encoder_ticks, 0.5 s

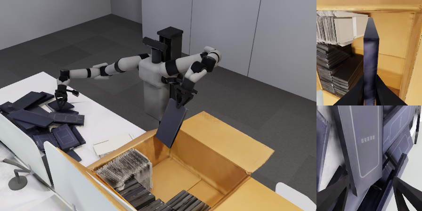R joints -4 56 24 -93 -24 -66 -50, 538 -350 92, 58 56 -59, 33 50 80, 58. L joints -49 121 -18 -92 38 -28 -87, 386 485 410, 40 -10 -91, -91 5 -41, 13. Torso joints 437. Base. Camera 1356 1270 1263, -60 -57 -56, -69 73 0
2004,2687,2317,992,1776,1297,1477,58,1492,3423,1845,996,2480,1734,1061,13,437,0,0,2048

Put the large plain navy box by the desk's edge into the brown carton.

1998,2685,2306,1005,1758,1289,1507,60,1562,3502,1817,888,2430,1765,1140,8,437,0,0,2048
